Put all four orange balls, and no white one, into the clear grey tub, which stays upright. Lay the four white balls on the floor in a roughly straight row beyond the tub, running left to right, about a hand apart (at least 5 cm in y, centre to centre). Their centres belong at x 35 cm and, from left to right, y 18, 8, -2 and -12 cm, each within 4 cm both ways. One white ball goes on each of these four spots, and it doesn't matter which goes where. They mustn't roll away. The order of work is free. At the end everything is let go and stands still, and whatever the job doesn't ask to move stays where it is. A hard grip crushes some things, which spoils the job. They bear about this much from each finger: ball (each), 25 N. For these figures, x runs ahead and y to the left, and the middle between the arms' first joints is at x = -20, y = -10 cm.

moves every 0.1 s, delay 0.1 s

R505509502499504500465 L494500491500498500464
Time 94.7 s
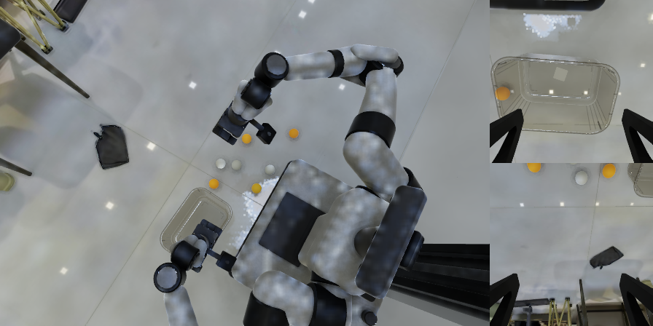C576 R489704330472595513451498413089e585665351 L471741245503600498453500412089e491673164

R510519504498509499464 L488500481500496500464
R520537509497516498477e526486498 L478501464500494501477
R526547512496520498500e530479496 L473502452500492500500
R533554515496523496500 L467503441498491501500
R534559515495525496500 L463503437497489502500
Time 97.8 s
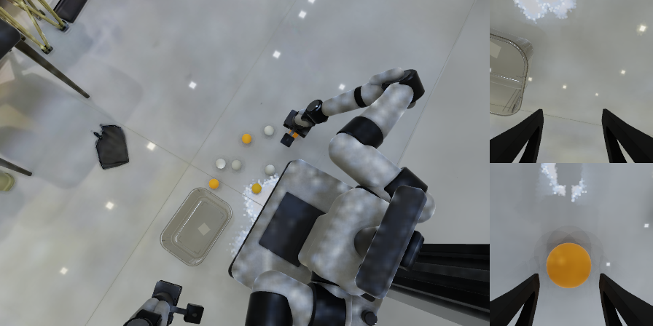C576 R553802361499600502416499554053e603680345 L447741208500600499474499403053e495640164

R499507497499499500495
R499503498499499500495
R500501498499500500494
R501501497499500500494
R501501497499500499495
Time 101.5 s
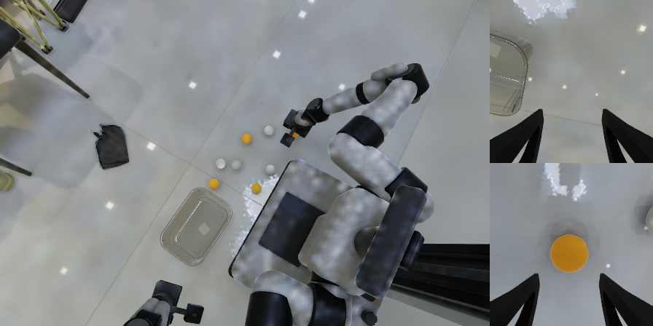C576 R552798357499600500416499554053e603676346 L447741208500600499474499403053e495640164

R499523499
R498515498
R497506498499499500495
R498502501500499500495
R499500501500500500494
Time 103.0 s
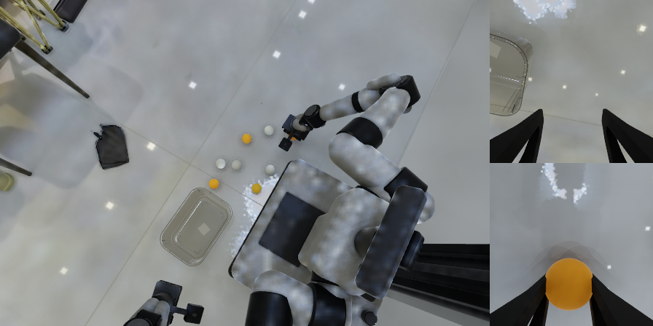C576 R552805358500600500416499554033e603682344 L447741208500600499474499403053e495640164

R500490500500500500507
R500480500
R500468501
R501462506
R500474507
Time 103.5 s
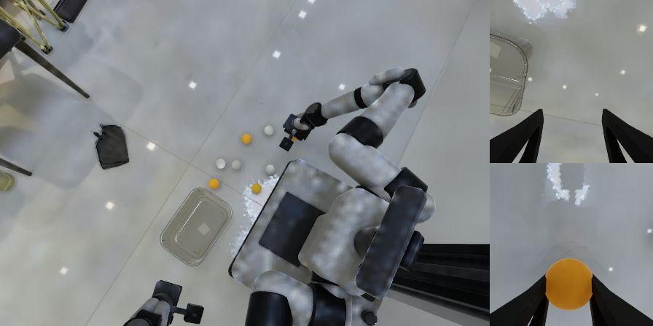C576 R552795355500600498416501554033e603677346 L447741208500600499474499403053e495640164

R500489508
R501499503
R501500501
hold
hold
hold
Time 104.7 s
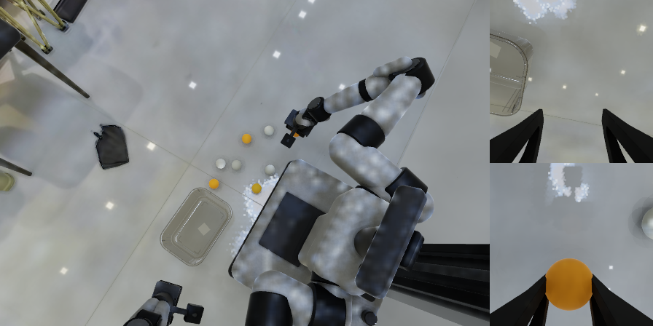C576 R551786356500600500416500554033e603668347 L447741208500600499474499403053e495640164

R469467473
R465474467
R466484468
R470490471
R474494475
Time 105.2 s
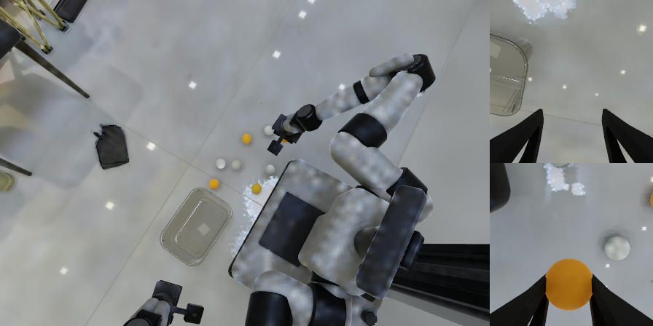C576 R537775343500600501416500555033e601668347 L447741208500600499474499403053e495640164

R473494475
R466493468e482523499
R463492464e475525499
R451488463
R443485463502499503500
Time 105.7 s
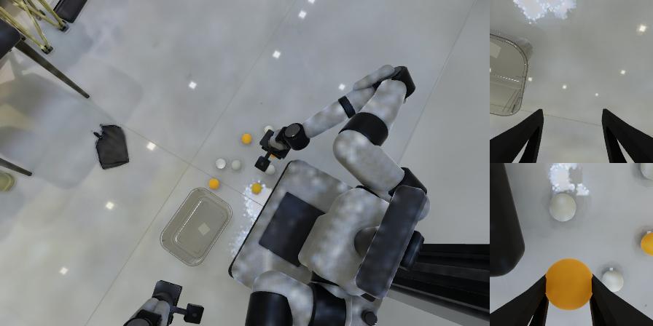C576 R523772328501600501416500555033e591680345 L447741208500600499474499403053e495640164

R446488452
R446489450
R443486454500500503500
R444486453
R445486451
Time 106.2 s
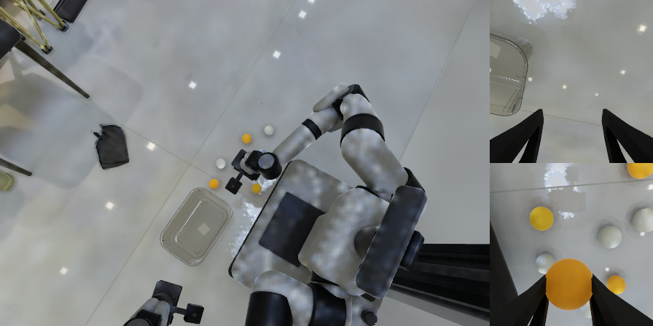C576 R499769306501600501417500556033e567693339 L447741208500600499474499403053e495640164

R446487452
R446489451
R448493451
R452507453
R457520455
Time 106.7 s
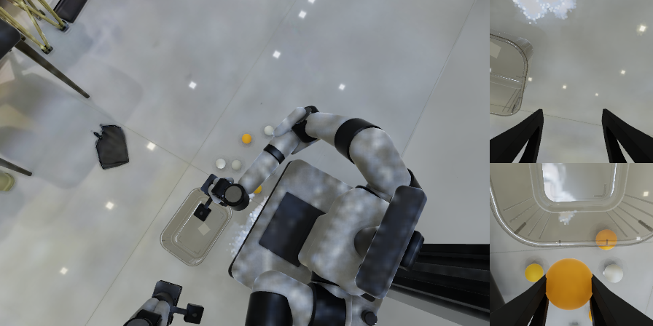C576 R475767284500600502417499556033e542699323 L447741208500600499474499403053e495640164

R469540465
R479551473
R491556485
R498555491
R499541494
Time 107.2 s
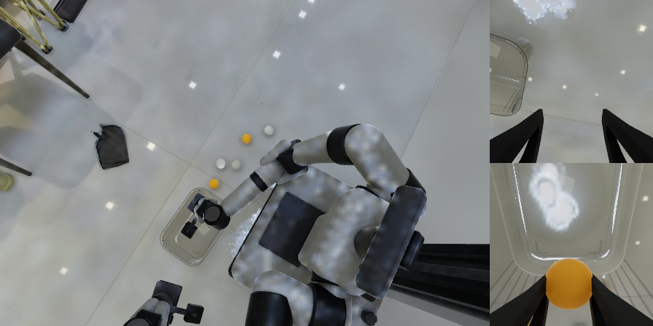C576 R466792275500600502417499555033e535709305 L447741208500600499474499403053e495640164

R499529493
R497517495
R496512497
R497509498
R497507498
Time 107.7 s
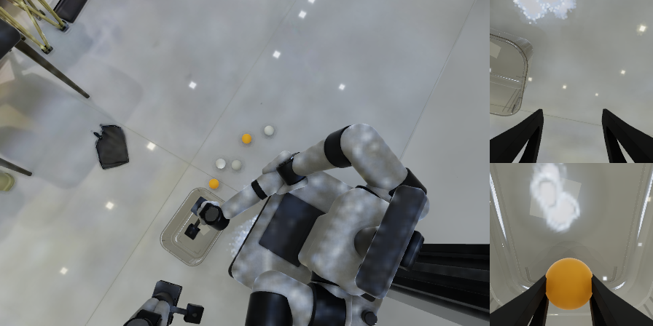C576 R467802274501600501417500555033e536713299 L447741208500600499474499403053e495640164

R498503498499500501520
R497500498499500501520
R498499499500500501514
R498499499
R498499499
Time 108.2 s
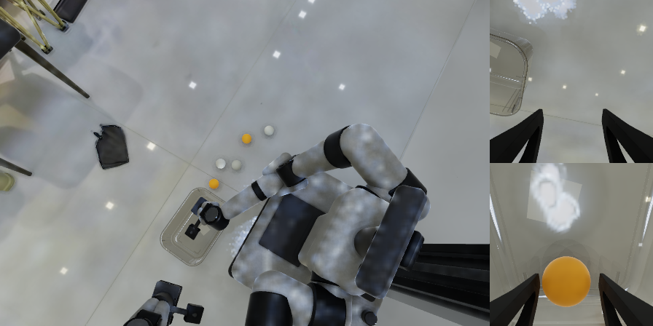C576 R467803274500600501417500555052e536714298 L447741208500600499474499403053e495640164

R498499499
R498499499
R498499499
R498499499
hold
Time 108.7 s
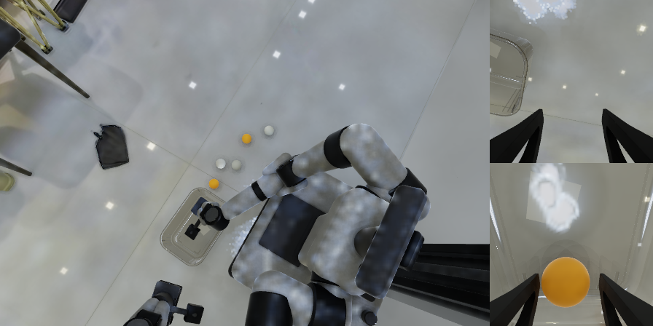C576 R466803274500600501417499555052e536714298 L447741208500600499474499403053e495640164

hold
hold
R500490500
R500479500500500502500
R501461501
R504452506500500501500
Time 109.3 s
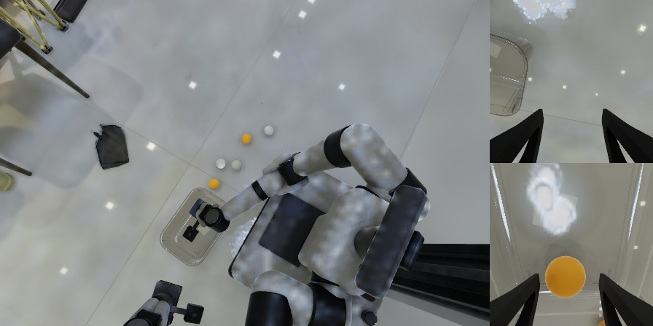C576 R465795272496600500417497555052e537711302 L447741208500600499474499403053e495640164

R506445515
R508443521
R516455538501500498500
R522467549502500497500
R530488561502501496500
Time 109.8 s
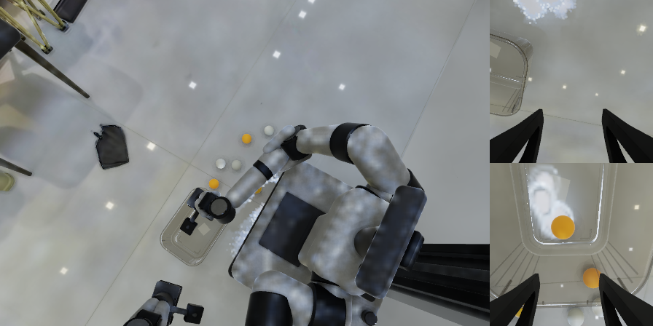C576 R469769282495600499415496553052e541702319 L447741208500600499474499403053e495640164

R533501565502502497500
R534511564501501497500
R535517562500501497500
R534520560
R535521560
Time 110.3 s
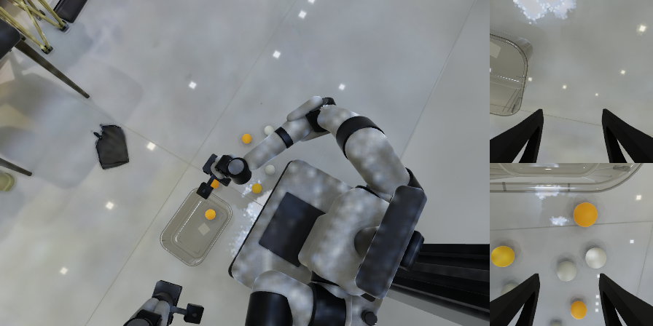C576 R482772312496600500416497554052e558696336 L447741208500600499474499403053e495640164

R534522558
R534523557500500497500
R533525555500500497500
R534527557501501497500e527499506
R531525549500502497500e521501503
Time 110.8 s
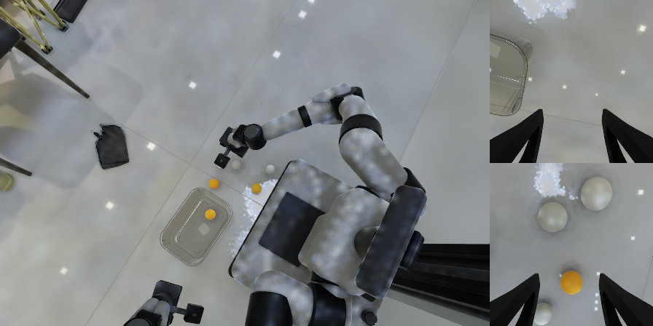C576 R494782340497600500415497553052e573694342 L447741208500600499474499403053e495640164

R527523540500501497500
R519516526
R514511520
R508505510
R506503505
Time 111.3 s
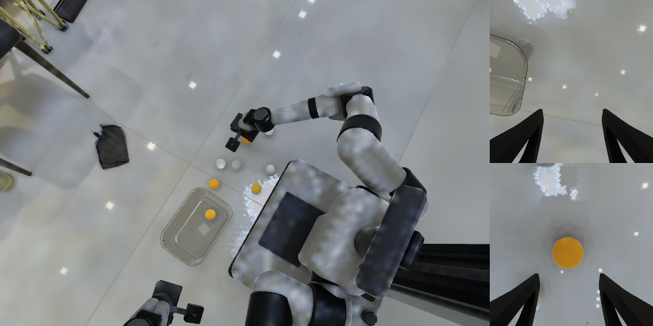C576 R501789353499600501415499553052e579695343 L447741208500600499474499403053e495640164

R504501501
R503501501
R503501501
R503501501
R503501501
R502501501
R502501501
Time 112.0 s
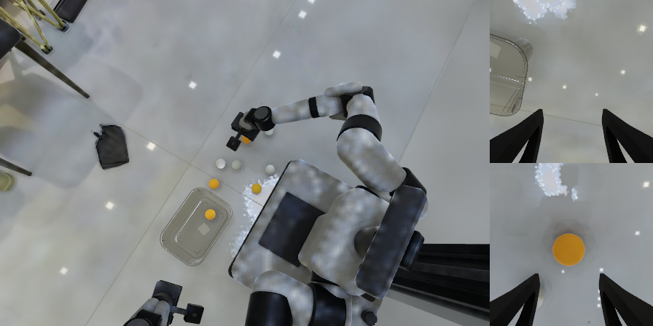C576 R502789353499600500416499554052e579695343 L447741208500600499474499403053e495640164

hold
hold
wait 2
R500514499
R500529499
R500536496
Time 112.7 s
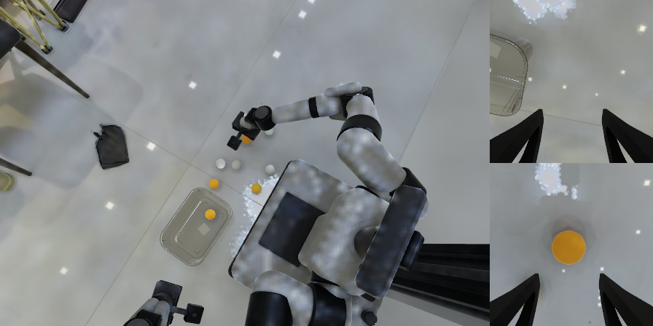C576 R503794355500600501416499554052e578696342 L447741208500600499474499403053e495640164

R497533493
R494520496
R494512498
R494504499500499501495
R496501499500500501495
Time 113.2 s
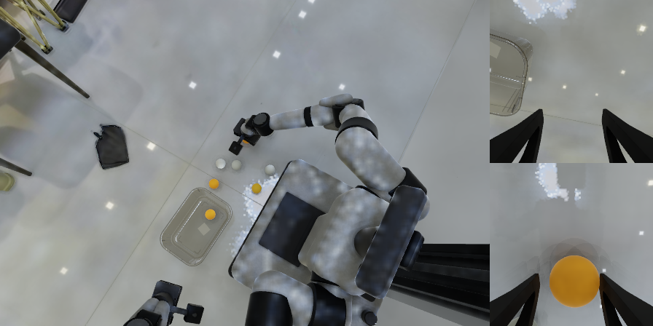C576 R503805353500600500416500554051e575703338 L447741208500600499474499403053e495640164

R497499499500500501494
R497499499501500501494
R497499500501500501495
R497499499500500500494
R498499499500500500494
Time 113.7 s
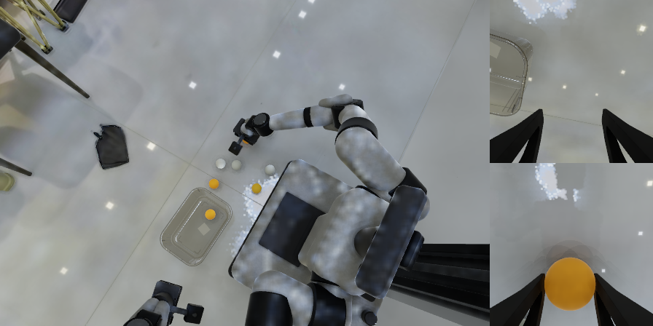C576 R503805353500600500416500554040e575703338 L447741208500600499474499403053e495640164

R498499500500500500494
R499499501500500500494
R499499500500500500494
R499499500500500500494
R499500500500500500495
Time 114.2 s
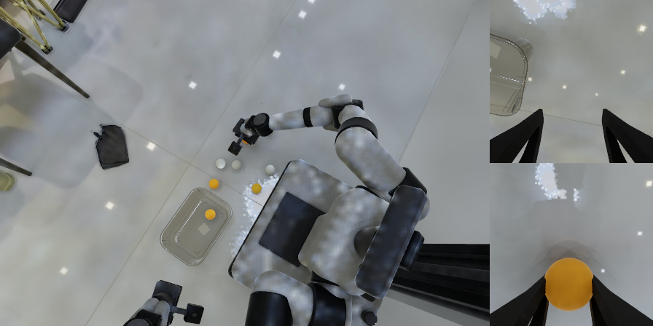C576 R503805353500600500416499554033e575703338 L447741208500600499474499403053e495640164

R499500500500500500495
R500490500500500500507
R501480500
R502469501
R504464504
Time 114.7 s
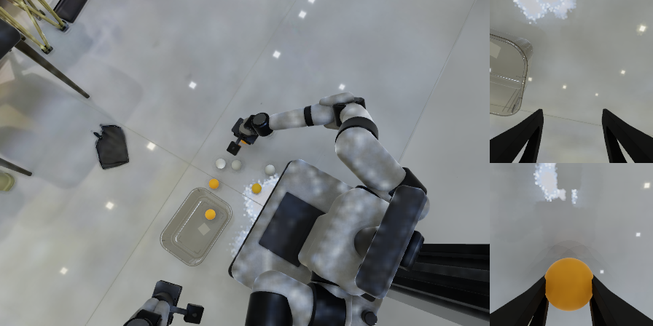C576 R502798352499600500416499554033e576701339 L447741208500600499474499403053e495640164

R504477504
R503492504
R505502500
R506503499
R505503499
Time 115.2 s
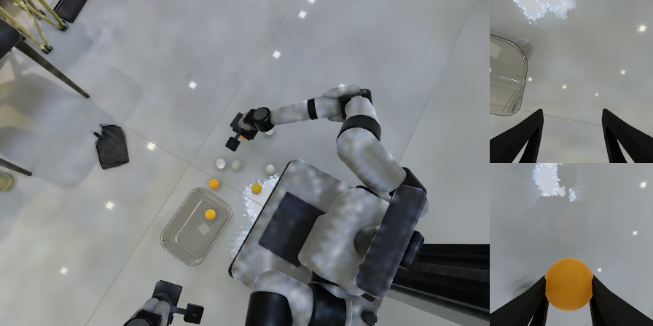C576 R501791353498600501416497554033e578696342 L447741208500600499474499403053e495640164

R505503499
R505503499
R504502500
R502501501
hold
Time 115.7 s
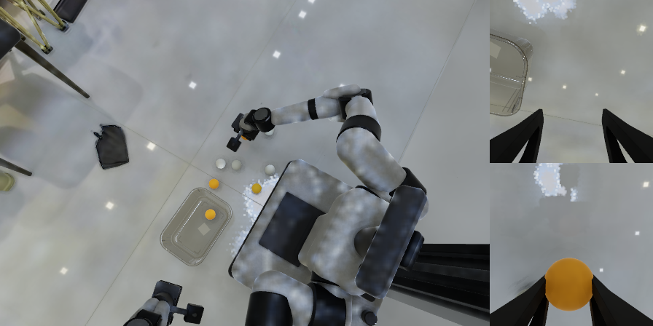C576 R502792353499600501416499554033e578696342 L447741208500600499474499403053e495640164

hold
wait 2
R494497490
R490495480
R480489463
R470482453
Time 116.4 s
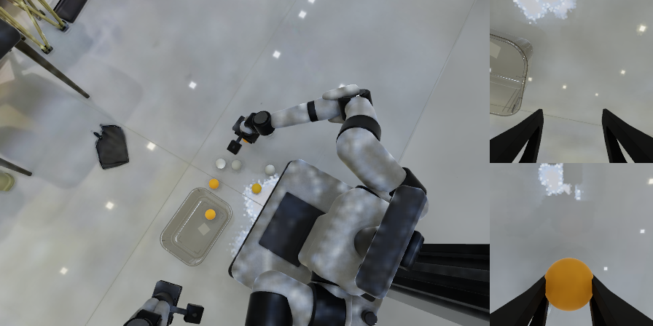C576 R502792346502600500417501555033e576697341 L447741208500600499474499403053e495640164

R465476447
R465473445
R465469446
R465465447
R465462448
